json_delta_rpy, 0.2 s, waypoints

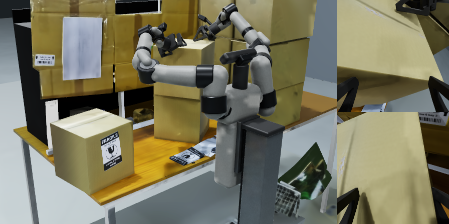R 552 -314 513, 55 57 -61, 44 -82 -36, 90. L 471 -103 513, 13 -92 -37, -78 -32 54, 89. Camera -981 1166 885, 72 -60 -34, -64 -77 0

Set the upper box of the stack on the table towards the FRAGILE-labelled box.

{"right": {"position": {"x": -1.6, "y": 14.3, "z": 11.9}, "rotation": {"roll": 1.1, "pitch": 0.6, "yaw": 1.9}, "grip": 0.99}, "left": {"position": {"x": -3.1, "y": -5.2, "z": 10.5}, "rotation": {"roll": -0.2, "pitch": 0.1, "yaw": -1.3}}}
